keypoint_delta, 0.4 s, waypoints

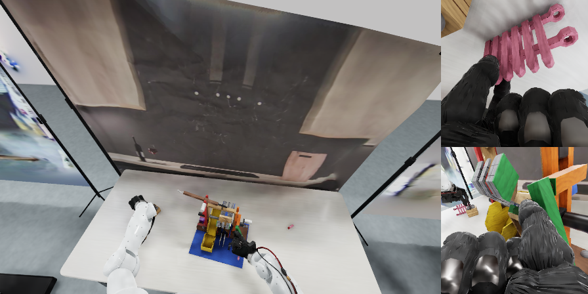R 100 1112 475, -7 -14 99, 80 -60 -3, 0, tips 11 -138 172, -3 -152 175, -4 -125 121, 9 -127 111, 20 -126 101. L -489 1225 688, 21 87 45, -91 1 41, 8, tips 9 130 181, 2 158 179, 1 125 124, 13 124 111, 23 124 101. Camera 1274, 1 71 71, 100 -1 0

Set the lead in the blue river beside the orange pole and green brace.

R500500500500500500500500500t500500500l500500500 L500491501508500497493500503t500500500m500500500l500500500
